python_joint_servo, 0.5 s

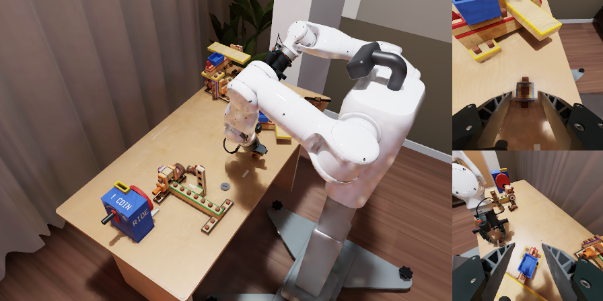R joints -60 -22 64 -100 35 40 57, 457 -221 239, 35 61 -71, 86 -50 -1, 49. L joints -15 -96 69 -86 -100 -9 -19, 373 -71 31, -5 -49 -87, -100 8 1, 49. Camera -79 816 1036, 39 -58 -71, -83 -56 0
right.servo_j([-1.046, -0.388, 1.122, -1.751, 0.613, 0.705, 0.996])
right.gripper.move(0.049)
left.servo_j([-0.269, -1.673, 1.211, -1.500, -1.746, -0.153, -0.326])
left.gripper.move(0.049)

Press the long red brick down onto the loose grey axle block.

right.servo_j([-0.597, -0.427, 0.832, -1.644, 0.194, 0.563, 1.543])
right.gripper.move(0.050)
left.servo_j([-0.489, -1.416, 1.316, -1.768, -1.569, -0.242, -0.352])
left.gripper.move(0.050)
